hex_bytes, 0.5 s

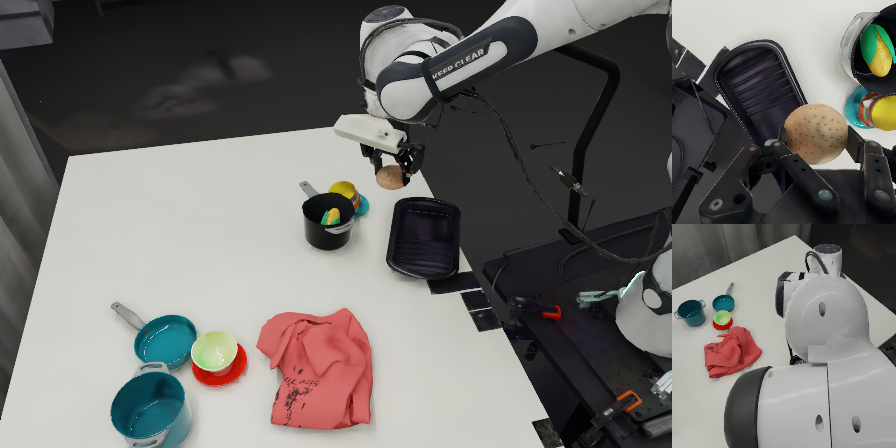R 117 689 871, 11 99 2, -80 8 59, 63. Camera 866, 0 69 73, 100 0 0

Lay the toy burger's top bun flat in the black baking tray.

8B75069DC7D585F7CBBDD
